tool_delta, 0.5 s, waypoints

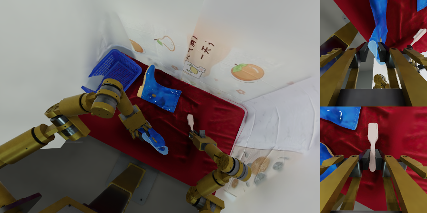R 202 957 45, -11 93 34, 99 13 -6, 12. L -72 805 18, 19 91 -38, 83 6 56, 24. Camera 1082, 1 98 21, 100 -1 0

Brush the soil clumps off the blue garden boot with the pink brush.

R481414435544477469488 L500500500500500500476
